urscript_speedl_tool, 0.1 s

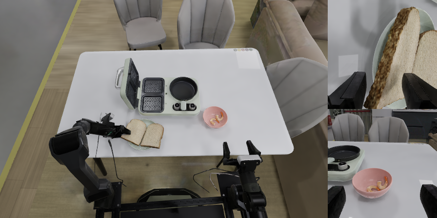R 299 775 265, -5 12 99, 100 -2 5, 83. L -222 914 374, 66 74 13, 75 -67 1, 39. Camera 957, -2 87 50, 100 2 0

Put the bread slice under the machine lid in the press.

speedl(in_tool([0.000, 0.000, 0.000, 0.00, 0.00, 0.00]), a=5) # right
rq_move(0) # right
speedl(in_tool([0.001, 0.006, -0.008, 0.00, 0.00, 0.00]), a=5) # left
rq_move(155) # left
